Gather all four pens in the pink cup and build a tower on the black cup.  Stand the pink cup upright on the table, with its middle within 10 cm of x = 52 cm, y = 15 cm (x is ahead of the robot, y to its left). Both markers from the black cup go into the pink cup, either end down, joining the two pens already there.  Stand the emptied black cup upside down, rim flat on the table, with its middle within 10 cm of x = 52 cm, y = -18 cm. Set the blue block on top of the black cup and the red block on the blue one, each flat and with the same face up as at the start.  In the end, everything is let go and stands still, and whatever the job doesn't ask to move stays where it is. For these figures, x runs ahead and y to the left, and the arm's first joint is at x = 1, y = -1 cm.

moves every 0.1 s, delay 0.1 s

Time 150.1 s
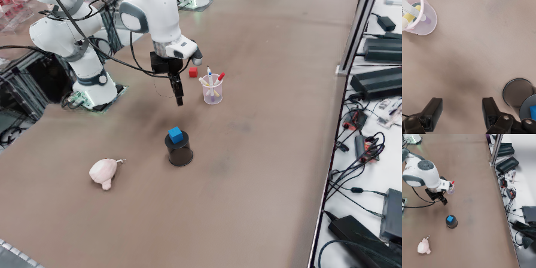C547 R461650434497600499529500404056e376517485

R507504540501508497500
R507504541501509497500
R508505546501509497500
R507503538501507497500
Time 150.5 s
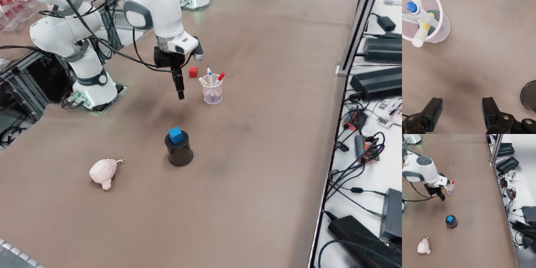C547 R462653447497600499521500402056e375517489

R507503539501508497500
R507504541501509497500
R508505546501510497500
R508503538501507497500
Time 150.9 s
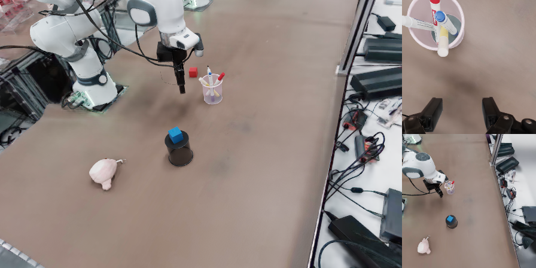C547 R463655459497600499515500401056e375517492

R508503540501507497505
R508504541501508497505
R508505547501510497500
R508503538502508497500
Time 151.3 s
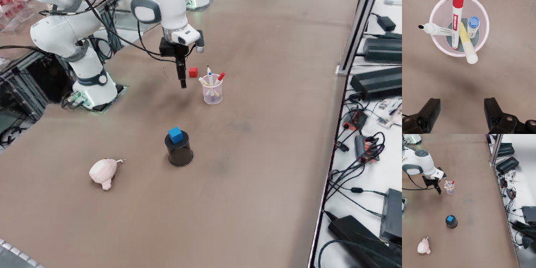C547 R464658470497600499509499400061e375517494

R508504540502508497500e499500503
R509504542502509497500
R509506548502510497500
R509506539502507498500
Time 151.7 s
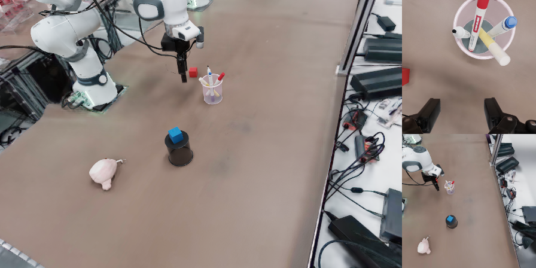C547 R464659481498600498502498400061e374517496

R509508541502507498500
R510509543503508498500
R511511550503508499500
R511511542503506499500
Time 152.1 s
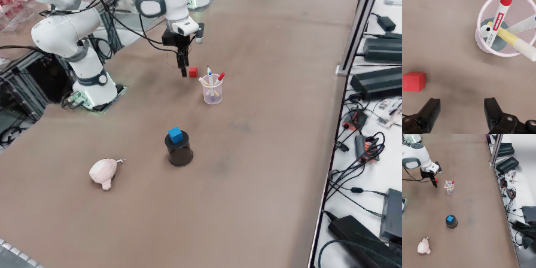C547 R465661492499600497494497400061e374517497

R512512542503506499500
R513511540504506499500
R514511541504506499500
R514509540505505500500
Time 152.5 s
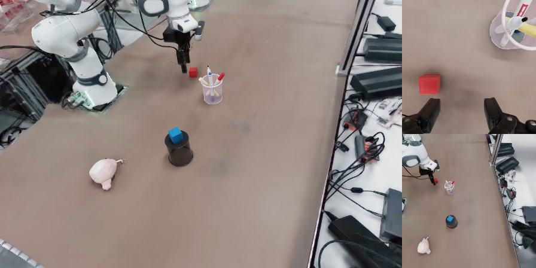C547 R464663501499600496488496401061e376517497

R514508537505504500500
R514505530505503500500
R514505526505503499500
R514504525505503499500
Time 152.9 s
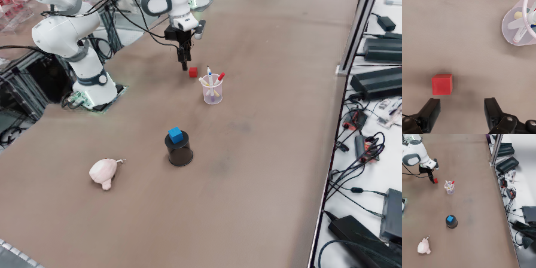C547 R465665507499600496485496401061e379517496

R514504524505503499500
R513503525505502500500
R513503525505502500500
R513503525504502500500
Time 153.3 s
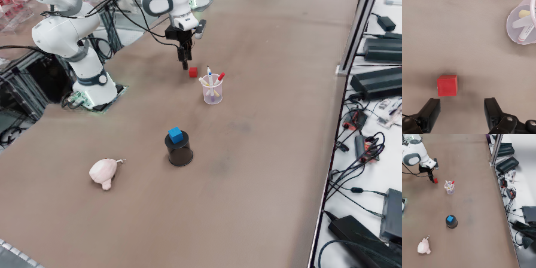C547 R465666510499600496483496402061e380518494

R512503523504502500500
R512503521505502500500
R511502518505501500500
R512501516505501500500
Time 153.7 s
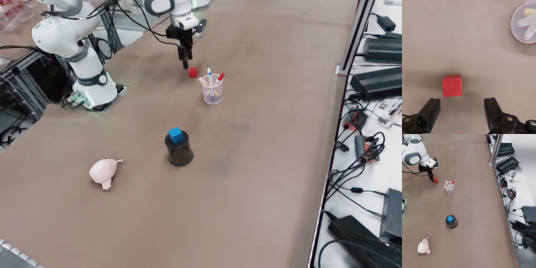C547 R466666513499600496482496402061e382518494

R512501515504501500500
R512501515504501499500
R511501515504501500500
R511501515505501500500
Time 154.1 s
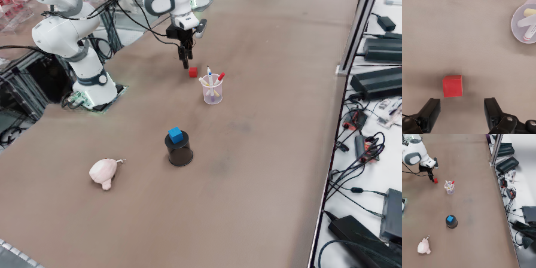C547 R466666513499600496481496402061e382518493

R511501515505501500500
R511501515505501500500
R511501515505501500500
R511501515505501500500
R509501514504501500500
R506502510503500500500
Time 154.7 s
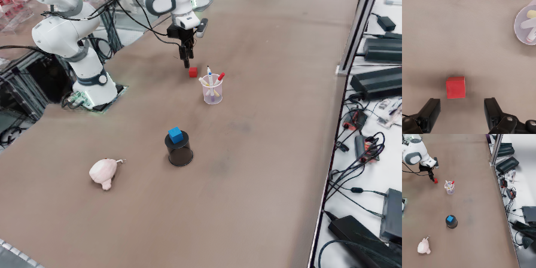C547 R467666514500600498481498402061e383518493

R504501505
R502501501
hold
R501499498
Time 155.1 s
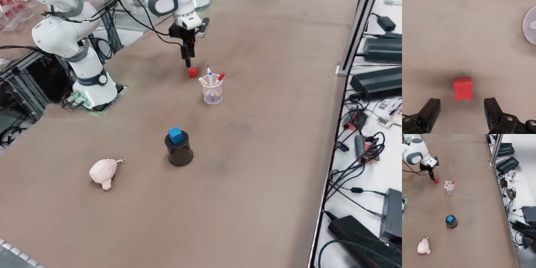C547 R468667517499600500481500402061e385519491

R501499498
R501499498
R501499498
R501499498
R501499498
R501499497
R501500497
R500500497
R500500498
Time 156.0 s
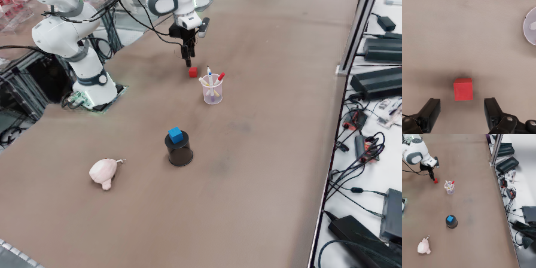C547 R469667517499600500481500402061e386519491

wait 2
R500511499
R500521499500498500500
R499521501
R498526502502499501500
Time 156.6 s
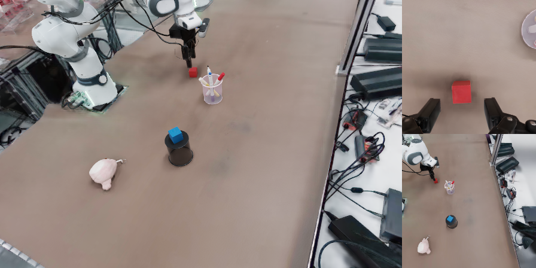C547 R469668516501600498483498402061e387519489

R498526501
R499524501502499501500
R499521503
R500517504
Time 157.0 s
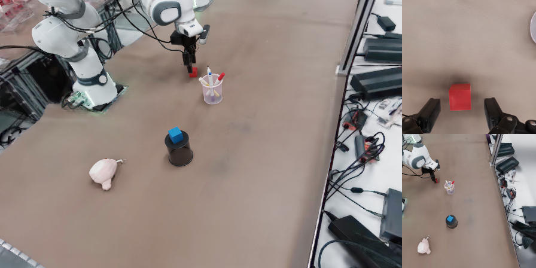C547 R469674516501600499483499401061e394522484

R500512503
R500511502
R500510501
R500511501
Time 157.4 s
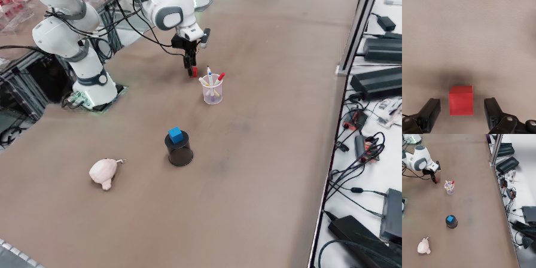C547 R469678517500600501484501401061e398524481

R500511501
R500509501
R500506501
R500504500499499500460
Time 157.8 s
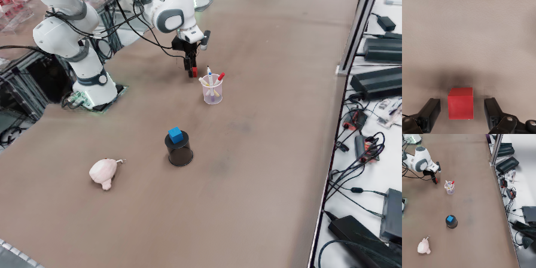C547 R469681517500600501484501401061e401525480

R500502500499499500460
R500502500499500500460
R500502499499500500460
R500502499499500500465
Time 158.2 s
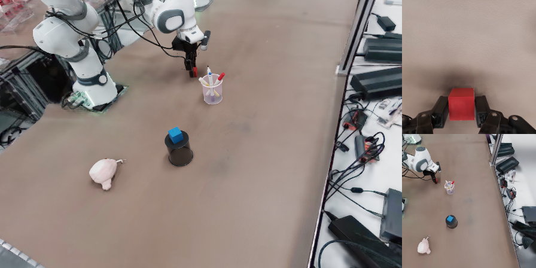C547 R469681517500600501485501401036e401526480

R500502499499500500465
R500502499499500500465
R500502499
R500502499
R500502499
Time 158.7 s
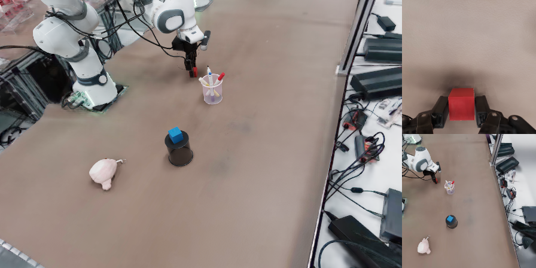C547 R469681517500600501485501401036e401525480

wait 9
R500491499
R500480499
R499465486499496500490
R496452470499491500490
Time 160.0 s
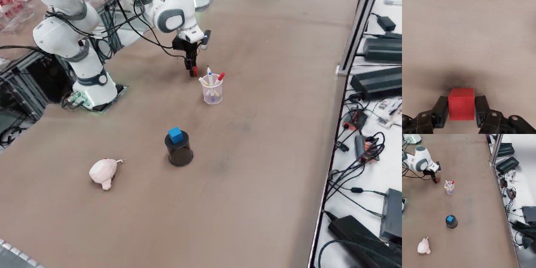C547 R470680519500600502484502401036e400525481

R493453450496489500490
R489461437494489499490
R483471435493491499490
R481481452494493500490
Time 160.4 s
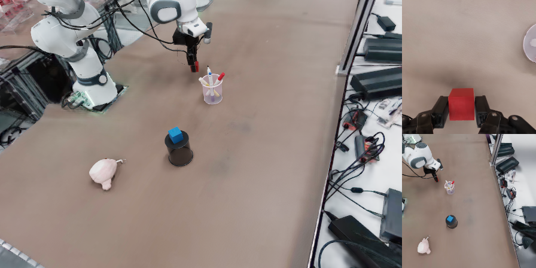C547 R472669509500600505493505400036e389520485

R482484455495493500490
R484484455496493501490
R485482449498492501490
R487484457498494501490
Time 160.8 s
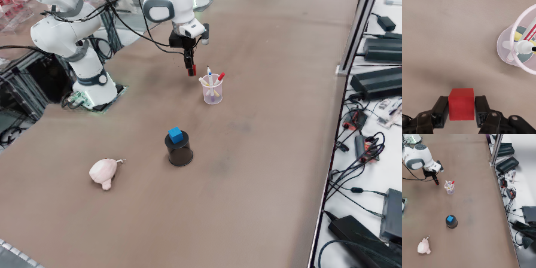C547 R470666497500600502500502400036e383518490

R487483457498494500490
R486483457498493500490
R485481453499492500490
R485483462499494500490
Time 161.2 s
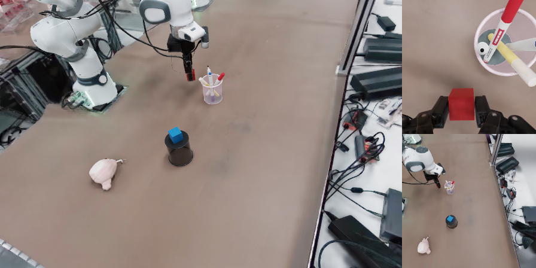C547 R469663485500600501506501400036e380517491

R486482461499494500490
R486482460499493501490
R486480456499492501490
R487482465500494501490
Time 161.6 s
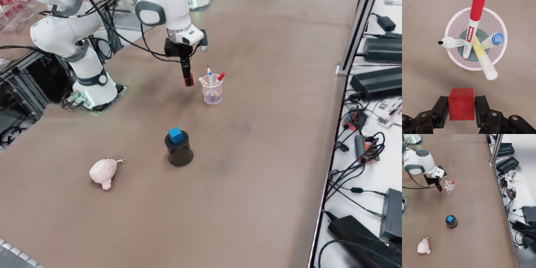C547 R468661474500600501511500401036e378517491

R489480463500493500490
R489480462500492500490
R489478457500492500490
R490480466500493501490
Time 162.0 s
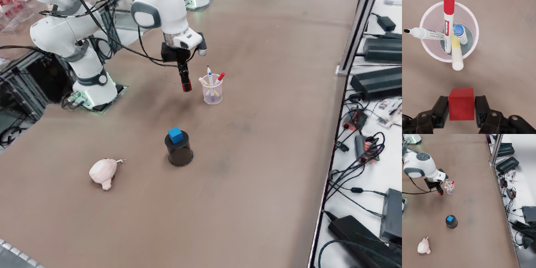C547 R466658461500600500517500402036e377517490

R490480465500493501490
R490480463500492501490
R489479457499491501490
R489482465499492501490
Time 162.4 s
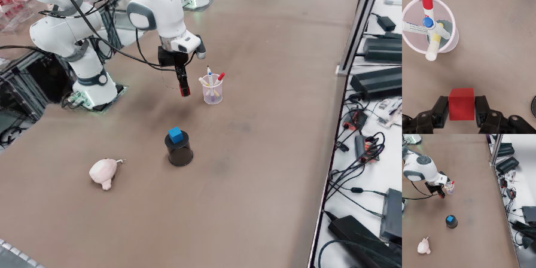C547 R466655452501600501521501402036e377517488

R490482464500492501490
R490483463500491501490
R491482457500490501490
R492485466500492502490
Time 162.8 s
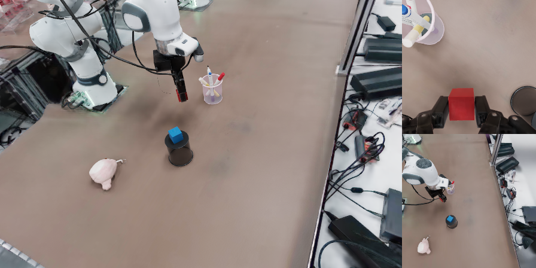C547 R464651439501600499528499404036e376517487

R493486466501492502490
R494487465502491502490
R495487459502490501490
R496491467503491501490
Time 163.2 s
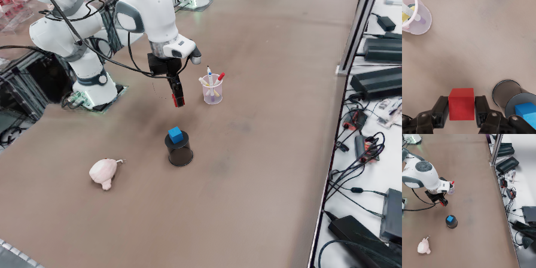C547 R462647427501600498534498406036e376517484

R496491465503491501490
R497491464503491502490
R497488459502490502490
R498490468503492501490
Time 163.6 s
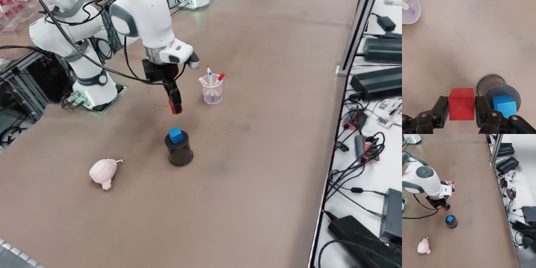C547 R461644416501600498539498408036e377517480

R498490469503492501490
R497491471503491501490
R497491472502491501490
R497491474502492501490
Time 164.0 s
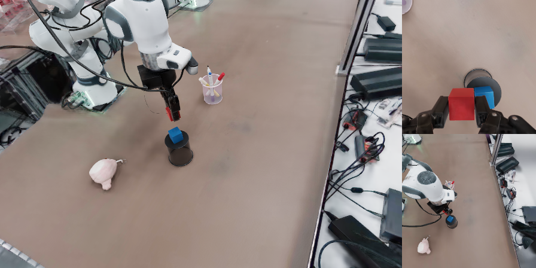C547 R461642407501600498543498410036e378518475

R498492479502493501490
R498494486503494501490
R499494490503494501490
R498494491502495501490
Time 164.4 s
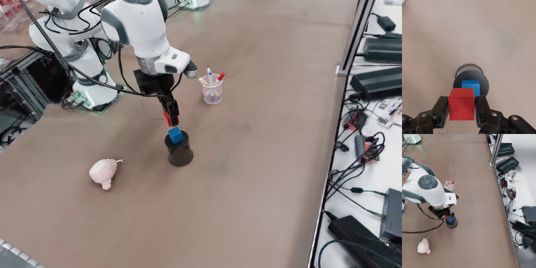C547 R460640399501600498547498412036e379519472

R498494491502495501490
R497494491502495501490
R497494492502495501490
R497495492502495501490
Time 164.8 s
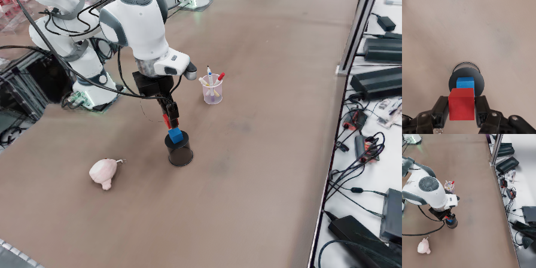C547 R460640396501600498548498412036e380519470

R498495494502495501490
R498496496502495501490
R498496499502495501490
R498496500502496501490
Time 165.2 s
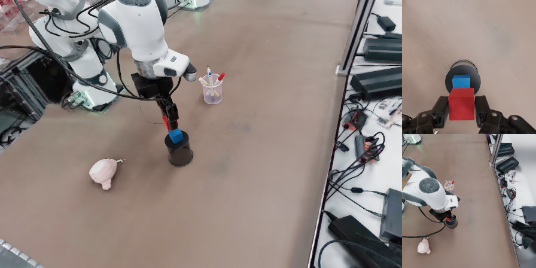C547 R460639394501600498549498413036e380520469

R498496501503496501490
R498496501503496501490
R498497501502496501490
R498497501502496501490
